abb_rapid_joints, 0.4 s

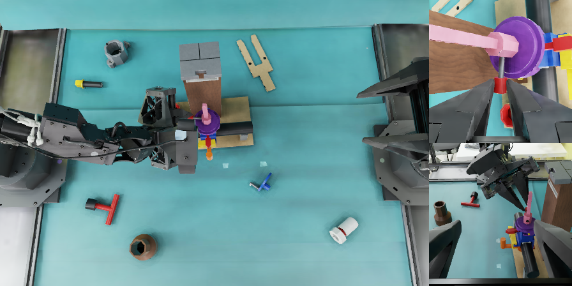R joints -1 -64 53 1 21 0, -1 -213 346, 1 99 -17, 100 -1 -1, 61. L joints -6 -5 34 54 39 -32, 67 63 151, 46 -54 -71, -83 2 -56, 10. Camera -158 -3 784, 26 2 -96, 0 -100 -2
T_ROB_R: MoveAbsJ [-1.2,-64.1,53.4,1.5,20.9,-0.4], vmax, fine, tool0;
T_ROB_R: g_MoveTo 61.1;
T_ROB_L: MoveAbsJ [-5.6,-4.9,34.1,54.1,38.9,-32.5], vmax, fine, tool0;
T_ROB_L: g_MoveTo 9.7;

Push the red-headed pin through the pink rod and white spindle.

T_ROB_R: g_MoveTo 60.2;
T_ROB_L: MoveAbsJ [-4.9,-4.4,33.1,51.8,38.3,-29.0], vmax, fine, tool0;
T_ROB_L: g_MoveTo 0.0;
